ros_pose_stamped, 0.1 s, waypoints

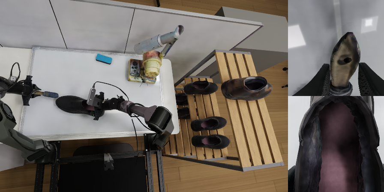R 226 73 101, 14 60 -79, 98 -22 1, 74. L 329 378 62, 15 -34 -93, 98 -7 19, 26. Camera 2 7 1057, 27 -25 -93, -9 -97 24
right_pose: {position: {x: 0.2255, y: 0.0735, z: 0.1010}, orientation: {x: -0.737, y: -0.591, z: -0.259, w: 0.201}}
right_gripper: {position: 0.0738}
left_pose: {position: {x: 0.3293, y: 0.3775, z: 0.0622}, orientation: {x: 0.730, y: 0.657, z: -0.058, w: 0.179}}
left_gripper: {position: 0.0265}

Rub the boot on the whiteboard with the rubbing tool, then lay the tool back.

right_pose: {position: {x: 0.2217, y: 0.0726, z: 0.0992}, orientation: {x: -0.727, y: -0.608, z: -0.248, w: 0.201}}
right_gripper: {position: 0.0330}
left_pose: {position: {x: 0.3320, y: 0.3537, z: 0.0547}, orientation: {x: 0.728, y: 0.650, z: -0.068, w: 0.208}}
left_gripper: {position: 0.0000}
